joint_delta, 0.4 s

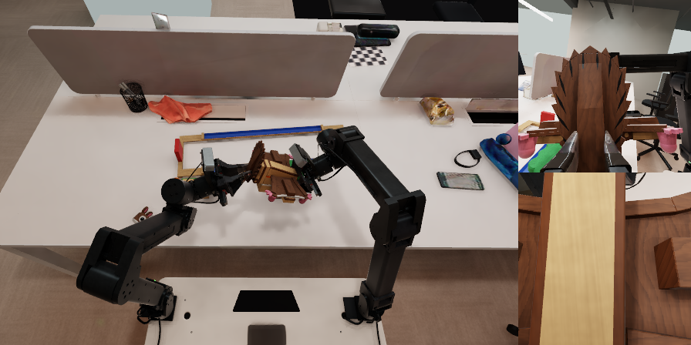R joints 16 113 102 -83 -67 -81, 308 -49 213, -29 88 -38, 95 22 -23, 31. L joints -16 85 35 75 53 -33, 303 62 291, 27 -93 26, -95 -21 23, 22. Camera -93 41 915, 53 -2 -85, 0 -100 2

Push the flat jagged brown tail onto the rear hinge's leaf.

R512498508495474494469 L481513503457512510478
